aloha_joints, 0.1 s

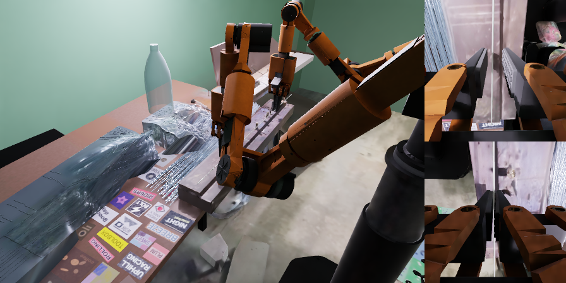R joints 145 -100 -99 -76 0 132 -79, 462 -167 89, 1 -3 -100, 100 3 1, 2. L joints -124 -91 139 -105 -30 125 23, 446 191 87, 1 -1 -100, -100 -7 -1, 18. Camera 96 718 550, 50 -66 -56, -80 -61 0
[-2.166, -1.590, 2.423, -1.838, -0.528, 2.184, 0.408, 0.24, 2.532, -1.748, -1.731, -1.327, -0.006, 2.296, -1.372, 0.02]

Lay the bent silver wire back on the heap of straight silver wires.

[-2.150, -1.580, 2.433, -1.834, -0.515, 2.158, 0.419, 0.23, 2.526, -1.734, -1.753, -1.309, 0.020, 2.275, -1.356, 0.00]
